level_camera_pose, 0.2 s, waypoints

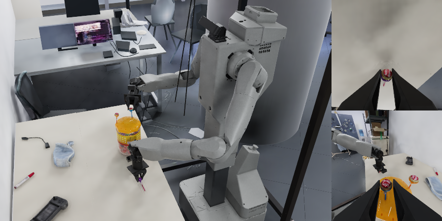R -205 1111 1646, -5 20 -98, -100 0 6, 30. L -146 1369 1328, 5 100 -6, 85 -1 53, 25. Camera 1397, 0 56 83, 100 0 0
R449778661495520402400500506030 L463842582505600494585499553025

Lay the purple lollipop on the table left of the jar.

R449776662495520402400500506024 L462844582504600493585500553023
